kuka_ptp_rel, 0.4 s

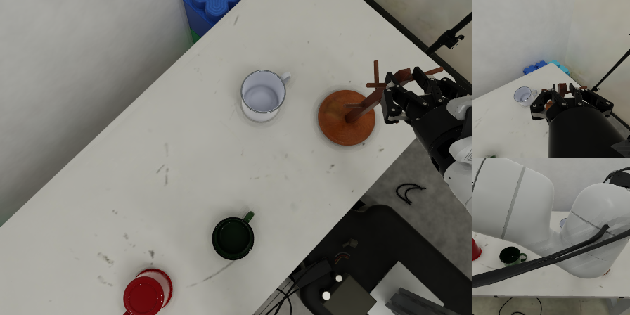R joints 82 98 158 -100 -79 -49 101, 501 -301 313, 81 -25 -53, -30 -96 0, 47. Camera 433 70 914, 13 -7 -99, -47 -88 0

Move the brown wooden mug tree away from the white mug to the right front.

PTP_REL {A1 3.56, A2 -2.62, A3 3.33, A4 -1.55, A5 4.21, A6 -2.73, A7 -2.02}
GRIP(48.4)
